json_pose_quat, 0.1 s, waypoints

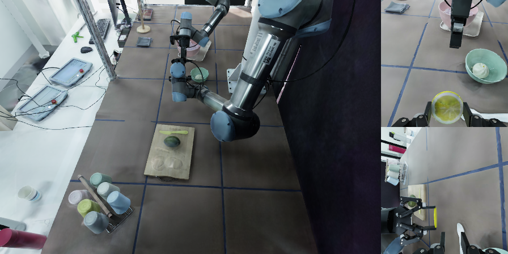R 454 13 161, 5 76 -64, -5 -64 -77, 29. L 462 138 122, 2 -61 -79, -100 -6 2, 56. Camera 366 1118 1010, 2 -57 -82, -100 -3 0
{"right": {"position": [0.454, 0.013, 0.161], "rotation": [0.422, -0.906, 0.033, -0.014], "gripper": 0.029}, "left": {"position": [0.462, 0.138, 0.122], "rotation": [0.230, 0.692, -0.645, 0.229], "gripper": 0.056}}

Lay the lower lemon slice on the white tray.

{"right": {"position": [0.462, 0.041, 0.164], "rotation": [0.422, -0.906, 0.014, -0.006], "gripper": 0.030}, "left": {"position": [0.462, 0.102, 0.123], "rotation": [0.240, 0.663, -0.668, 0.240], "gripper": 0.045}}
